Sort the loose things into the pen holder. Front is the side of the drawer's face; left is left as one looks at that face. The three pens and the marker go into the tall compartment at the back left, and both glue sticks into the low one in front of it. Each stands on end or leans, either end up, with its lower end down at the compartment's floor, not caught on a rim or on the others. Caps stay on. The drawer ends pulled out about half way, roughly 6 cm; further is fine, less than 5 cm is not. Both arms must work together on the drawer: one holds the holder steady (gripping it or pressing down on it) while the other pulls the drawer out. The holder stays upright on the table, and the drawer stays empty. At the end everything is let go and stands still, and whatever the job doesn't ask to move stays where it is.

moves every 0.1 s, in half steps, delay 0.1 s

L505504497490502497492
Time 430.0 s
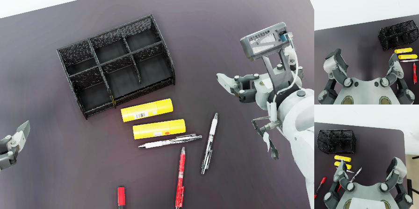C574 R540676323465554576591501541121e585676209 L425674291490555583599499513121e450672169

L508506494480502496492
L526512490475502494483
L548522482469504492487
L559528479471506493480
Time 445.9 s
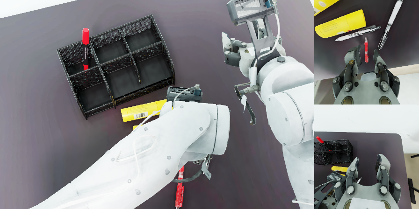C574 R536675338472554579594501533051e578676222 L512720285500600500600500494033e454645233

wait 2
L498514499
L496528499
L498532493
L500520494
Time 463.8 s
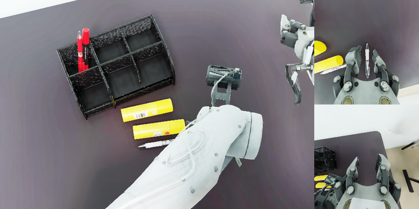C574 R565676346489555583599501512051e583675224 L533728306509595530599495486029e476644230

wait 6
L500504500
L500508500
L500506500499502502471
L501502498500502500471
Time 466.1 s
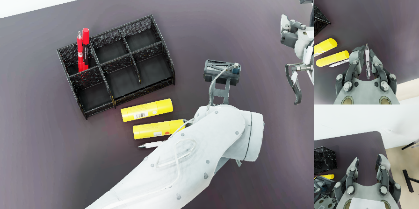C574 R565676346489555583599501512051e583675224 L530716307509593537599496487010e466646231

L441406540532496498491
L428416548532494498491e430514484
L427418552533496496491e438520476
L419432550529494495491
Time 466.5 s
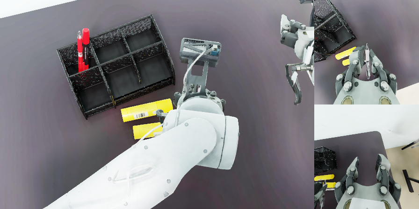C574 R565676346489555583599501512051e583675224 L517697316509581558599497489010e450648230

L415436555530494497491
L425450550526494498491
L437462539520496498491e477518474
L442466536517496499491e486522472
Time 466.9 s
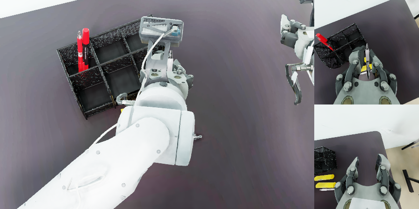C574 R565676346489555583599501512051e583675224 L501684327508567574600498491010e439650226

L459480523511494497491
L457480524513496498491
L448476532517498499491
L435472538520494498491
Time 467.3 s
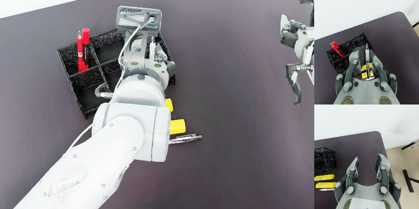C574 R565676346489555583599501512051e583675224 L493680332508559580600497493010e437653222

L457482524513496498491
L455486523513496498491
L446480531520496498491
L432480535520494498491
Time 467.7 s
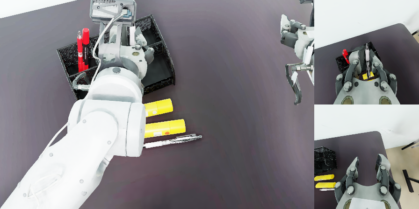C574 R565676346489555583599501512051e583675224 L484675339507548587600497494010e434654219

L451490522513496500491
L448490523515496499491e500514481
L443486528521496498491e501516477
L435492525521492498491
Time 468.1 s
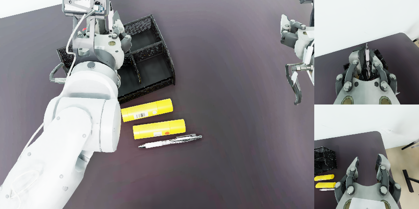C574 R565676346489555583599501512051e583675224 L474671344506536593600496495010e432655216

L459496516513494500491
L465500510513496498491
L465494510520496498491
L462504507515494499491
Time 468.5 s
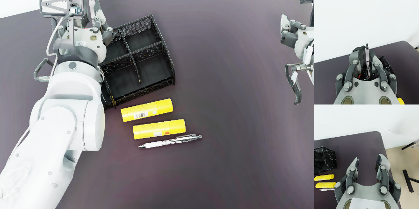C574 R565676346489555583599501512051e583675224 L466669348503523597600495498010e432657213

L468502507513496500491
L475498505511498499491
L479502500511498499491
L480504496513496498491
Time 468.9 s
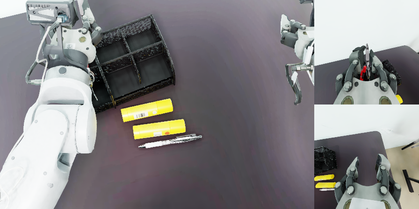C574 R565676346489555583599501512051e583675224 L461668349501513599600495499010e432659211

L481508494515496499491
L483506493515496499491
L485506493513496500491
L490504497506498500491
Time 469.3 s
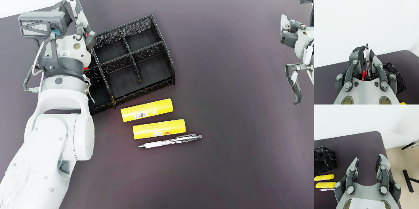C574 R565676346489555583599501512051e583675224 L458669348499502600600494501010e433661209

L496502501
hold
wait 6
L498516499499500504491
L496532501498500506491
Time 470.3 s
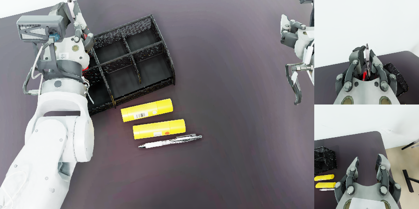C574 R565676346489555583599501512051e583675224 L457669348498500600600494502010e434661208

L502554494
L508564488
L511570487
L508560488
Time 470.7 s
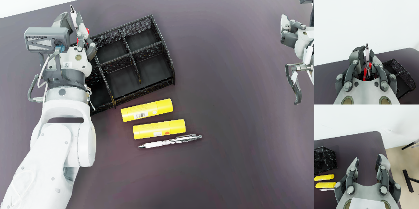C574 R565676346489555583599501512051e583675224 L457679347498500600600496502010e436662208

L507546490
L504528493
L504522495
L506522496
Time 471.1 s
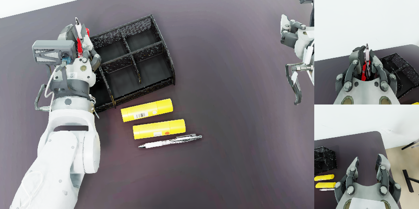C574 R565676346489555583599501512051e583675224 L457687345498501600600496502010e439663207

L506526494
L506522494
L504518495
L504518495
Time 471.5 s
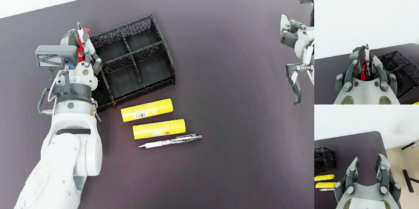C574 R565676346489555583599501512051e583675224 L458690344498501600600496502010e440663208

L504520495
L506516496
L503510497500500500518
L503506497500500500518
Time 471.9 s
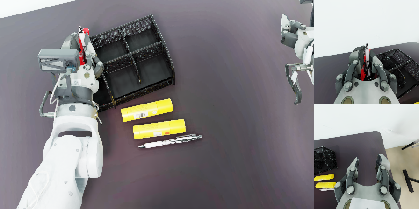C574 R565676346489555583599501512051e583675224 L458693344498500600600496502012e441664208

L503506499499500502514
L503504499
hold
hold
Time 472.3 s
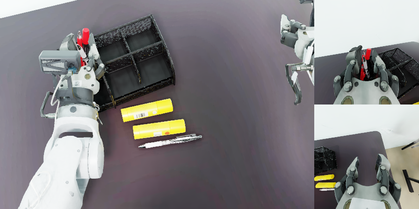C574 R565676346489555583599501512051e583675224 L458693344498501600600497502026e441664208

hold
L505488477
L509476452
L518480437491510510500
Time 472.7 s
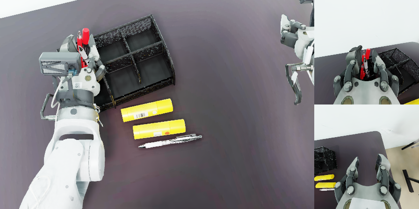C574 R565676346489555583599501512051e583675224 L459691341497501600600497503026e439664205

L525488430482518517500
L513490458490512511500
L517498468489514513500
L521504461483518520500
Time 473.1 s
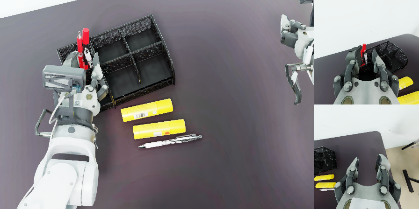C574 R565676346489555583599501512051e583675224 L463689330507512599599507492026e428664195

L525500455482520524500
L529502457482522524500
L531502457482522524500
L529506457482522524500
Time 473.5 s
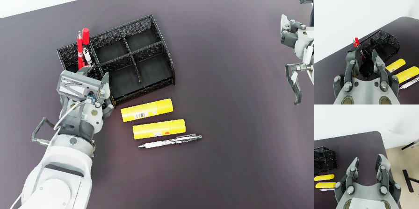C574 R565676346489555583599501512051e583675224 L469691321519529594594521475026e419660192

L532508458482522524500e476484496
L530512459480520523500e483488501
L532514460481520521500
L531516462482520524500
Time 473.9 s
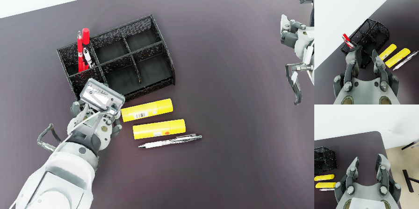C574 R565676346489555583599501512051e583675224 L476694313526544586586530459026e415657192

L532518464482520524500
L534518467483522522500
L531522468483522522500
L531522468482520524500
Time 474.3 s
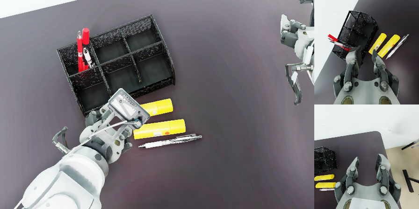C574 R565676346489555583599501512051e583675224 L483699305529560574573536442026e413654197

L533522471480520523500
L534522473481522521500
L528526478481520521500
L523528480480520523500
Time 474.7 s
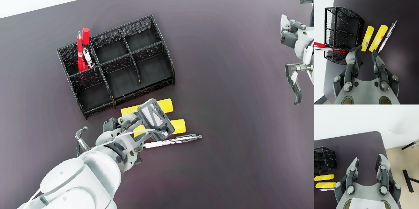C574 R565676346489555583599501512051e583675224 L489705298528575559556537426026e415652204

L522528484482522524500
L519526487483520522500
L511516493490510511500e523502520
L509514497490510511500e522502517
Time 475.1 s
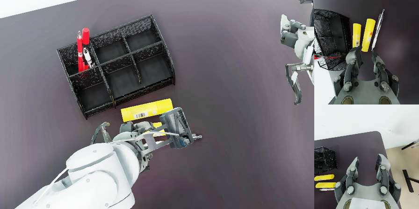C574 R565676346489555583599501512051e583675224 L494711294523586545538534414026e421651212

L506522494487512515500
L509516497489512513500
L504510499493506508500
L502508501494506506500
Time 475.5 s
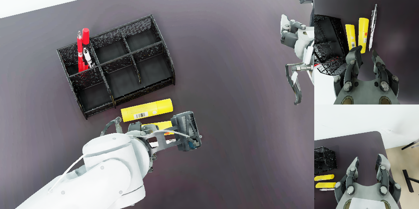C574 R565676346489555583599501512051e583675224 L495714293518591537529531409026e424651216

L501512498493508508500
L502514501493508510500
L503514499491508510500
L502512501491508508500
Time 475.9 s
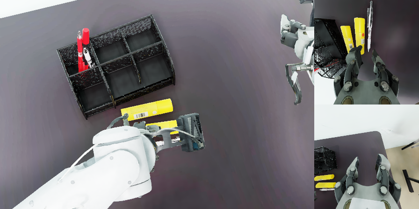C574 R565676346489555583599501512051e583675224 L496717292515594531522527406026e427651219

L499508502496504505500
hold
hold
hold
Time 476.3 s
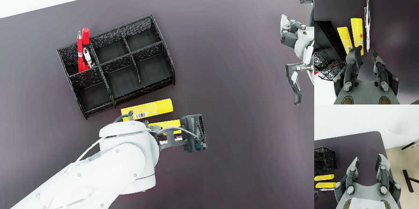C574 R565676346489555583599501512051e583675224 L496718292513595528519525405026e429650221

hold
L499518504
L498532506
L497536501
L499522497
L501518496
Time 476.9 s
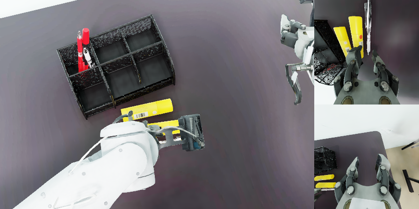C574 R565676346489555583599501512051e583675224 L495723293512595528519526405026e430651221

L503520499
L501520498
L503518499
L503516499
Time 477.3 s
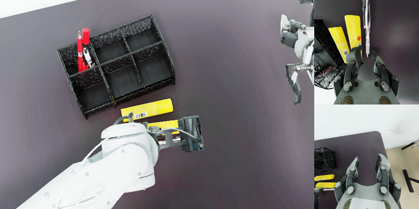C574 R565676346489555583599501512051e583675224 L495727294512595528519526405026e431651221

L501512496
L501510496500498500491
L503510499500498500491
L501510496500500500476
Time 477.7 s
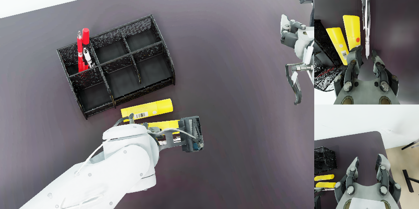C574 R565676346489555583599501512051e583675224 L496728294512595529520526406019e432652221

L497508495499500502481
L498506493500500500492
L497506495498500499492
L497506495498500499492
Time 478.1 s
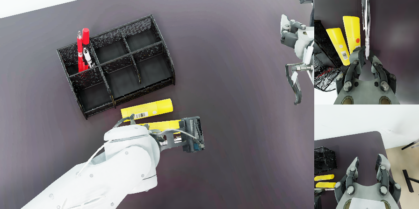C574 R565676346489555583599501512051e583675224 L496728294512595529520527406008e432652221

L499506496
L499506496
L497506495
L497506495
L499506496
L494478498499504502492
L490452499501506504492
L481428521510514509492
L474422536516524516492
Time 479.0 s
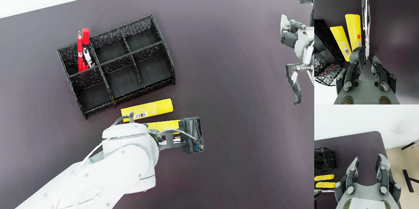C574 R565676346489555583599501512051e583675224 L494721294510595530513529405008e429649222

L469428543519526519492
L469436543517528520492
L468442542517528520492
L468442547519526519492
